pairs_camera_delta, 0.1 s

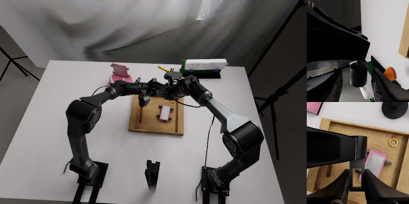R 69 -29 862, -30 16 94, 95 1 31, 18. L 49 -63 874, 95 3 31, -29 41 86, 36. Camera 930, 0 -51 -86

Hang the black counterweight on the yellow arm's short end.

R: position x=+0 y=+0 z=+0 grip=-18 | L: position x=+7 y=-3 z=+6 rotation rx=-0.5 ry=-0.9 rz=-0.9 grip=+1
